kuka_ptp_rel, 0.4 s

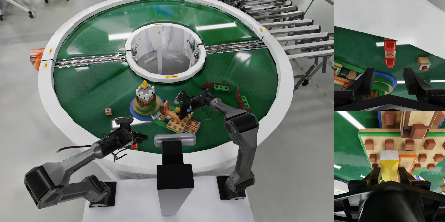R joints 16 114 -75 38 38 -67, 407 -89 63, 27 46 -85, -85 52 1, 34. L joints -48 70 -44 20 53 -60, 210 166 123, 41 -1 -91, -4 100 -3, 50. Camera -181 28 920, 57 -4 -82, -5 -100 1

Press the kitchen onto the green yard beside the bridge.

R: PTP_REL {A1 -0.56, A2 -1.18, A3 -0.73, A4 -1.29, A5 2.04, A6 1.43}
R: GRIP(52.9)
L: GRIP(50.8)
